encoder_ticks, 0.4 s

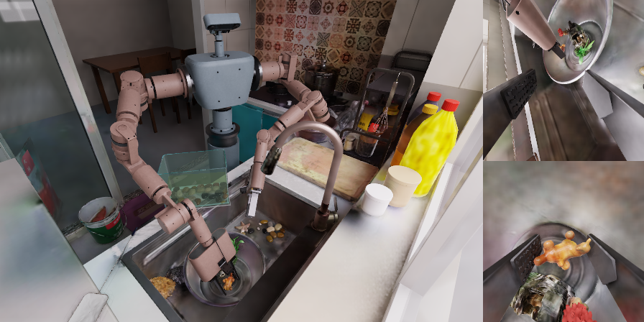R joints -20 75 -5 -35 92 42 -1, 666 -283 -131, 39 22 -89, 36 -93 -7, 59. L joints 4 101 35 -81 -23 41 -25, 527 -124 8, 60 -52 -61, -61 20 -76, 61. Camera 1101 -463 706, -73 38 -56, 46 89 0
1823,2897,1986,1647,3096,2528,2035,59,2092,3197,2442,1128,1792,2520,1762,61

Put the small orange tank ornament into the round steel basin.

1806,2902,2002,1672,3110,2521,1996,54,2092,3197,2442,1128,1792,2520,1762,61
